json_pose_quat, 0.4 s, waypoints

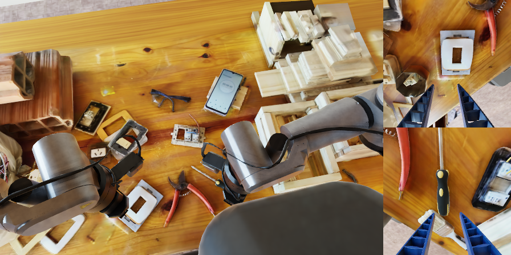R 217 -115 57, -7 -8 -99, 72 -70 0, 42. L 251 220 115, 0 0 -100, -76 -65 0, 39. Camera 139 44 783, 37 -8 -92, -22 -98 0
{"right": {"position": [0.217, -0.115, 0.057], "rotation": [0.022, 0.920, 0.388, -0.048], "gripper": 0.042}, "left": {"position": [0.251, 0.220, 0.115], "rotation": [0.000, 0.908, -0.418, 0.000], "gripper": 0.039}}

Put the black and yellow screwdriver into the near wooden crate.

{"right": {"position": [0.210, -0.113, 0.054], "rotation": [0.028, 0.916, 0.394, -0.068], "gripper": 0.041}, "left": {"rotation": [0.000, 0.908, -0.419, 0.000], "gripper": 0.040}}
